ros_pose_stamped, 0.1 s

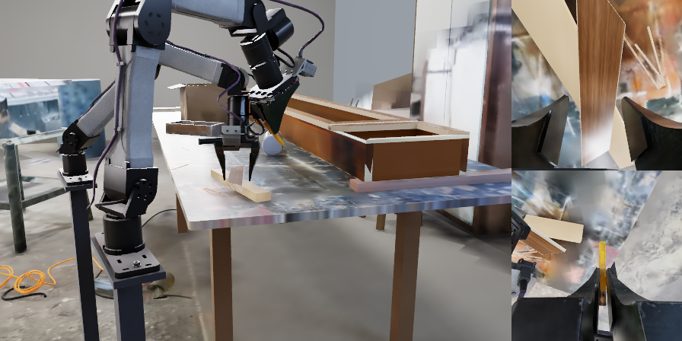R 368 -177 185, 47 10 -88, 16 -99 -2, 7. L 363 12 35, -19 -33 -92, -89 45 2, 62. Camera -151 -1103 331, 44 87 -23, 89 -46 -1
right_pose: {position: {x: 0.3683, y: -0.1773, z: 0.1849}, orientation: {x: -0.966, y: -0.075, z: -0.246, w: 0.031}}
right_gripper: {position: 0.0074}
left_pose: {position: {x: 0.3630, y: 0.0122, z: 0.0350}, orientation: {x: 0.515, y: -0.835, z: 0.092, w: 0.171}}
left_gripper: {position: 0.0619}

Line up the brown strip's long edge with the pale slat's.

right_pose: {position: {x: 0.3685, y: -0.1772, z: 0.1850}, orientation: {x: -0.966, y: -0.075, z: -0.246, w: 0.031}}
right_gripper: {position: 0.0000}
left_pose: {position: {x: 0.3605, y: 0.0135, z: 0.0403}, orientation: {x: 0.510, y: -0.837, z: 0.097, w: 0.172}}
left_gripper: {position: 0.0630}
